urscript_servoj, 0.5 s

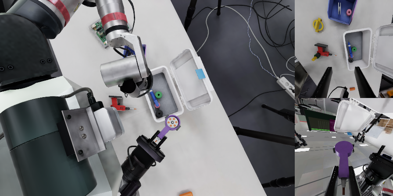R joints -14 -45 80 -101 -64 -73 29, 210 -81 261, 88 44 20, -41 90 -16, 20. L joints -72 59 -76 -140 54 85 -86, 209 131 233, 8 1 -100, 97 -21 8, 53. Camera 182 -23 918, 6 14 -99, 91 -40 0
servoj([-0.2369, -0.7896, 1.4033, -1.7615, -1.1155, -1.2719, 0.5026]) # right
rq_move(197) # right
servoj([-1.2501, 1.0287, -1.3229, -2.4352, 0.9339, 1.4816, -1.5034]) # left
rq_move(99) # left

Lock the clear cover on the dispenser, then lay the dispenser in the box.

rq_move(255) # right
servoj([-1.1559, 1.0843, -1.4063, -2.3638, 0.8147, 1.3293, -1.3742]) # left
rq_move(100) # left
